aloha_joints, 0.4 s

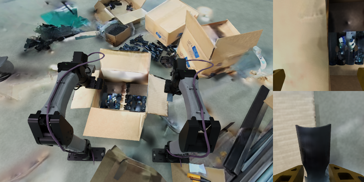R joints 0 86 76 -64 0 8, 321 -233 180, 28 -1 -96, -14 -99 -3, 31. L joints -1 89 83 -67 0 3, 337 224 193, 30 -1 -95, -6 -100 -1, 93. Camera -90 -34 869, 51 0 -86, 2 -100 1
[-0.015, 1.553, 1.452, -1.164, 0.006, 0.047, 0.99, -0.003, 1.502, 1.329, -1.111, 0.003, 0.133, 0.33]

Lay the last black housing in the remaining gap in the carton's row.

[0.218, 1.533, 1.490, -1.140, -0.005, 0.310, 1.00, 0.386, 1.530, 1.433, -1.101, -0.005, 0.508, 0.21]
